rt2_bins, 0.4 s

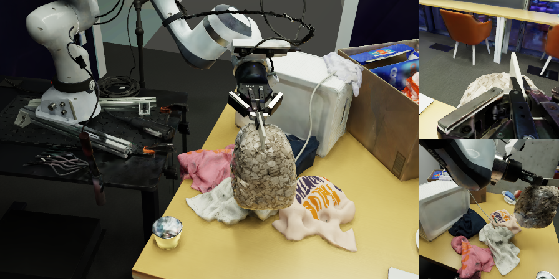R 634 -397 373, 22 -93 -28, -97 -24 4, 6. Camera 646 -1210 876, -12 82 -57, 99 16 2

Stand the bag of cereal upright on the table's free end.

0 122 98 106 129 127 120 254
